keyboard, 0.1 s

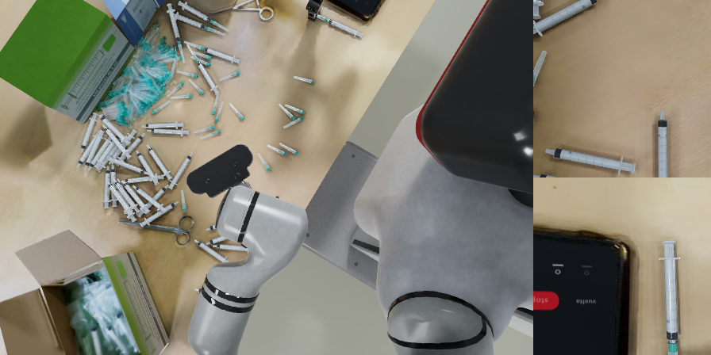R 106 739 417, -9 98 -15, -45 -18 -88, 12. L -8 699 -11, 0 100 0, 86 -1 51, 18. Camera 754, 1 100 9, 100 -1 0

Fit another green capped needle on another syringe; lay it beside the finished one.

R> a4 r10 s12 i1 L> x1
